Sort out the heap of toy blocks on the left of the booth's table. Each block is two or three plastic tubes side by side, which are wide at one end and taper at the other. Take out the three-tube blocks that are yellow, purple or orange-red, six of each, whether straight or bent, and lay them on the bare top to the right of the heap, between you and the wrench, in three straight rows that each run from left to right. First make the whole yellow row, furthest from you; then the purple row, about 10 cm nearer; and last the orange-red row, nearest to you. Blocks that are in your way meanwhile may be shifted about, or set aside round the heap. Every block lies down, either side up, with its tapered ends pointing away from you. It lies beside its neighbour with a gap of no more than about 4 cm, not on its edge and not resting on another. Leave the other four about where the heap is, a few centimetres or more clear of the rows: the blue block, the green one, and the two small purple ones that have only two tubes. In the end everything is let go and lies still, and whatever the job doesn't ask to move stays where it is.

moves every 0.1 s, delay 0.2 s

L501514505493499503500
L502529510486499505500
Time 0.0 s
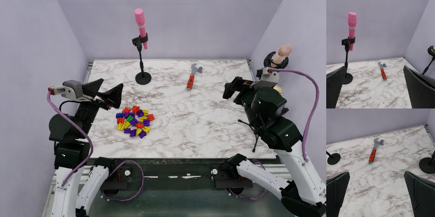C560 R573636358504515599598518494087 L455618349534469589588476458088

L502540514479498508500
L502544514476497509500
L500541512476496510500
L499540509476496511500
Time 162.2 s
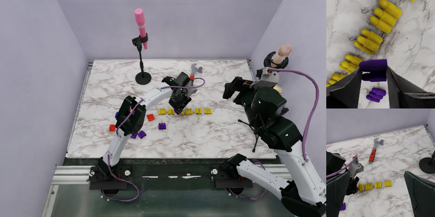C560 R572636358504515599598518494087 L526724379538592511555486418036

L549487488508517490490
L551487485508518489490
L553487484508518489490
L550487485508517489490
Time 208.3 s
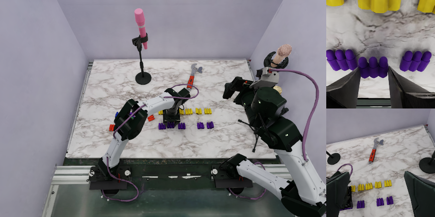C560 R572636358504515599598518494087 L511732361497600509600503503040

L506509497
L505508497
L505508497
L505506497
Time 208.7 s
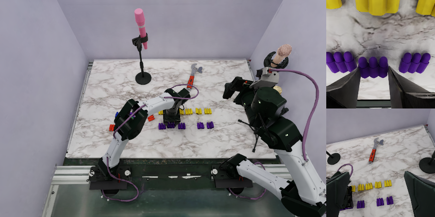C560 R572636358504515599598518494087 L512733361498600509600502503040

L504504498
L503501500
hold
hold
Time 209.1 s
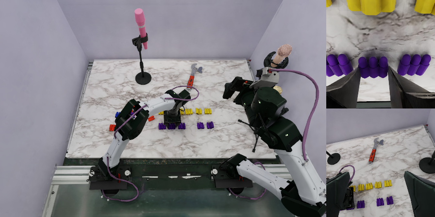C560 R572636358504515599598518494087 L513735360499600508600501502040

hold
hold
L499499501500500500514
L499499501500500500509
L499499501500500500507
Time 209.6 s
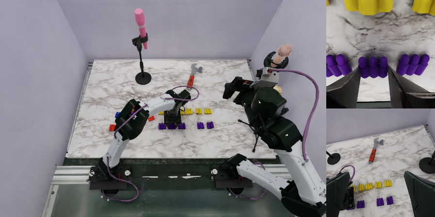C560 R572636358504515599598518494087 L513735360499600508600501502040

hold
L501496502
L503492503
L503486503
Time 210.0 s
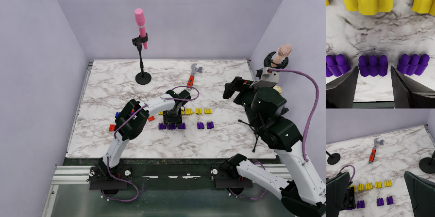C560 R572636358504515599598518494087 L513735360499600508600501502048

L503480504
L500471501
L498464500
L484463502501500501500
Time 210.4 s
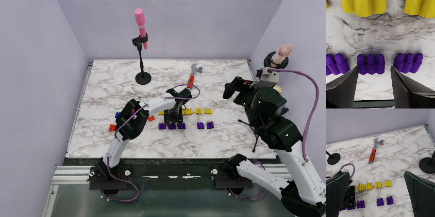C560 R572636358504515599598518494087 L514732361500600509600500502048

L471463505503500501500
L460465506504499501500
L451465511506498500500
L449469515509498500500
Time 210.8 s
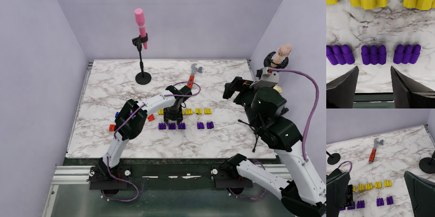C560 R572636358504515599598518494087 L510727361498600508600501501048

L450475517510499500500
L451480519511500500500
L454482522513500499500
L455483524514500499500
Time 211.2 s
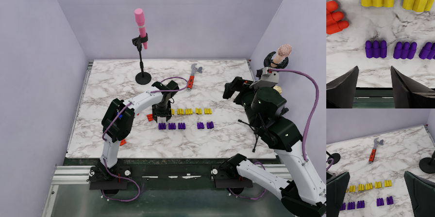C560 R572636358504515599598518494087 L495722364497599510600503505048

L455482525515500499500
L456481526516500499500
L455482525515500500500
L455482525515500500500
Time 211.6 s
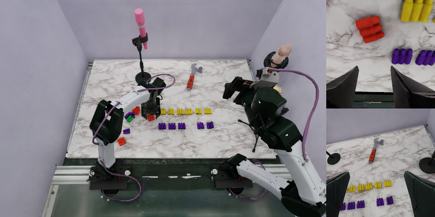C560 R572636358504515599598518494087 L480721369497598517600502507048

L456483525515500500500
L459484523514501500500
L468485519513501500500
L475488518512501500500
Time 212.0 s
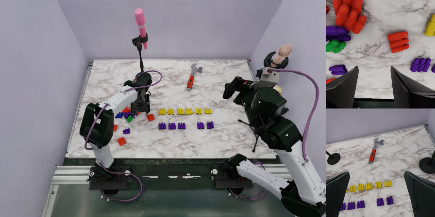C560 R572636358504515599598518494087 L467719374497597525600501509048

L479490516511501500500
L481492515510501500500
L482491514509500500500
L486490513509500500500
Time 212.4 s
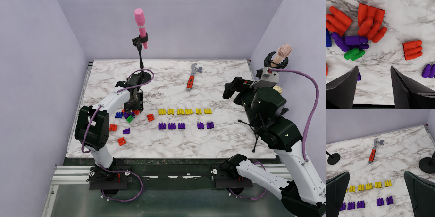C560 R572636358504515599598518494087 L460720376496596529600501509048

L489489512509500500500
L490489511509500499500
L489489511509500499500
L488488511509500499500
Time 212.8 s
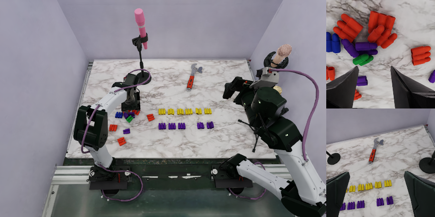C560 R572636358504515599598518494087 L456721378496595531600502508048

L491488510508500499500
L495487509508500499500
L498487508507500499500
L499487507507500499500
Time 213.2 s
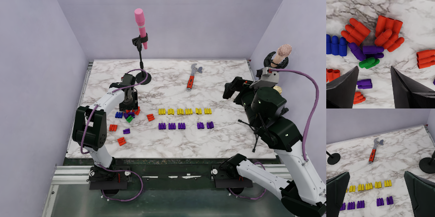C560 R572636358504515599598518494087 L453721379495595532600502509048

L499487507507500499500
L499487506507500498500
L499488506506499499500
L499492505504499499500
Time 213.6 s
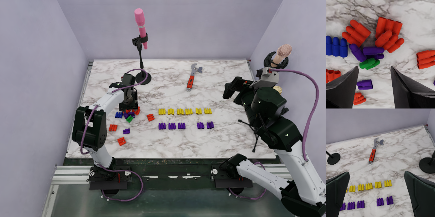C560 R572636358504515599598518494087 L453720380496594535600501508048

L499498503
L499502501
L499502500
hold
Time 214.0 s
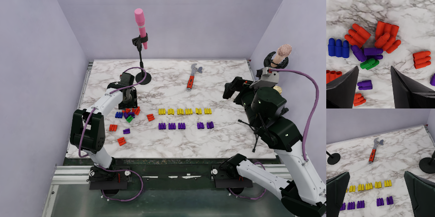C560 R572636358504515599598518494087 L453718381497592538600500509048

L500502499
L500502499
L500502499
L500502499
L500502499
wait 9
L498501494502493499508
L497500489505486499508
L496499486508480498507
L496489489514476497500
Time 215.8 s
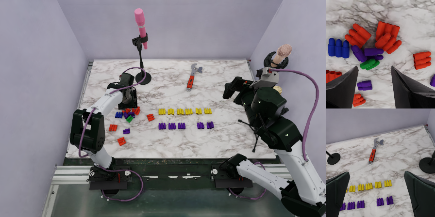C560 R572636358504515599598518494087 L452721379495593536599500513055

L499482495518475496500
L500482497520475496500
L499485498519475495500
L498488497519475495500
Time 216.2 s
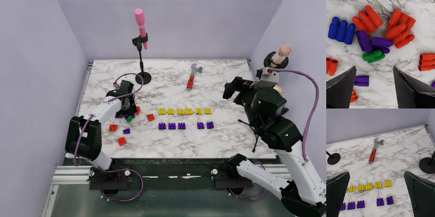C560 R572636358504515599598518494087 L451720373488590542594497534056

L497488497518476494500
L497488499518478495500
L498488501516481495500
L498491503515483496500
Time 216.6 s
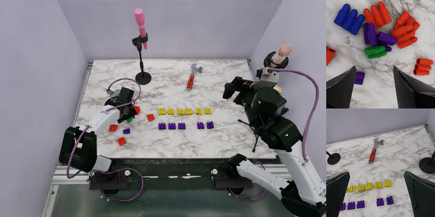C560 R572636358504515599598518494087 L450721368482585549584488552056

L498494503514485496500
L498496503514486496500
L498494504513488497500
L499491507512491498500
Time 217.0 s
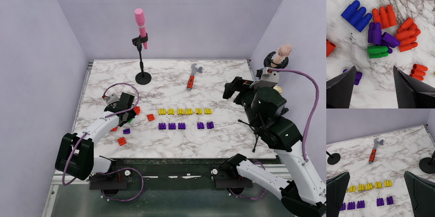C560 R572636358504515599598518494087 L449722367477582553576481562056

L500489509510494499500
L500489508508497499500
L500489506506498500500
L500490505505499500500
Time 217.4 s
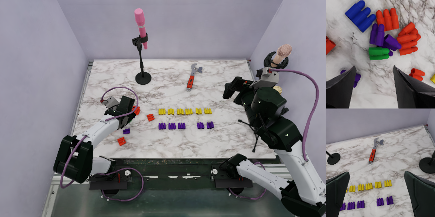C560 R572636358504515599598518494087 L449722367475579556571476566056

L500490505505499500500
L501491504505499500500
L501493503503500500500
L501497502
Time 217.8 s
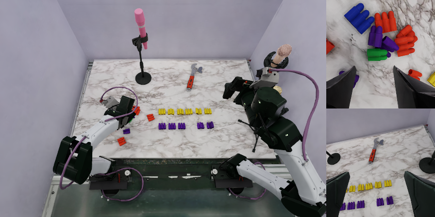C560 R572636358504515599598518494087 L448720368475578558570473566056

hold
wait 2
L499509503499500501500
L498517505
L497518505
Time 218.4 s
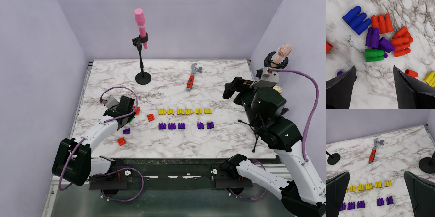C560 R572636358504515599598518494087 L449720368475576559570472565056

L496521503498499502500
L497518504
L497515504
L497513502
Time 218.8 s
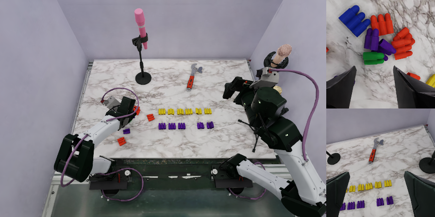C560 R572636358504515599598518494087 L449723370475576560570472565056

L496509500
L496507500
L496508498
L495508497497500501500
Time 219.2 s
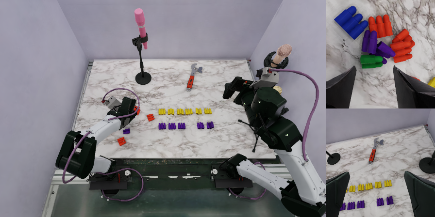C560 R572636358504515599598518494087 L450725371475576560570471565056

L495510498497500502500
L495511498497500501500
L498511500
L499510502
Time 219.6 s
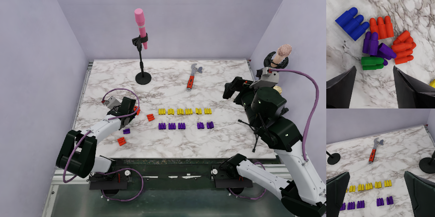C560 R572636358504515599598518494087 L449726371474576559570473566056

L500510503
L500510504
L500510504
L501508503
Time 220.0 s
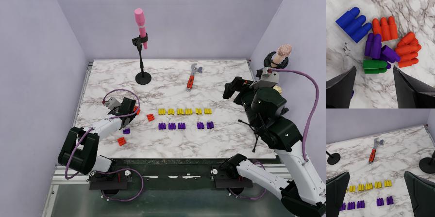C560 R572636358504515599598518494087 L448729372473577558570474567056

L501506502
L501504501
L501503500
L501503499
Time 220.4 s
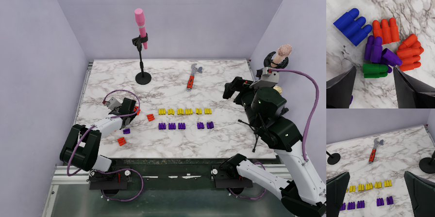C560 R572636358504515599598518494087 L448731373473576559570473566056

L501503498
L501503498
L501503498
L501503498
L502502499
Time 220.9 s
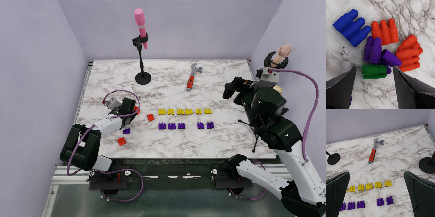C560 R572636358504515599598518494087 L448731373473576559570474566056

L502501499
hold
hold
hold
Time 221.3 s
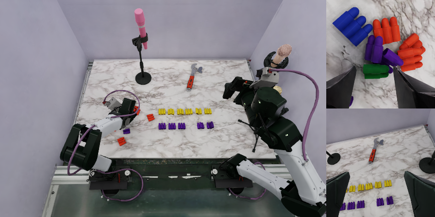C560 R572636358504515599598518494087 L448731373474577558570474566056

hold
L500499500500500500465
L500499501500500500465
L500499500500500500475
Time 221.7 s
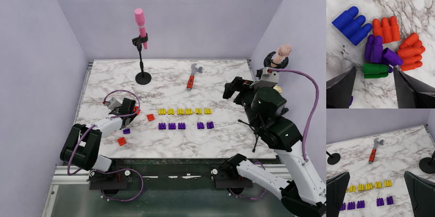C560 R572636358504515599598518494087 L448732373474577558570474566047

L500499500500500500486
L500499501500500500486
L500499500500500501486
L500495500
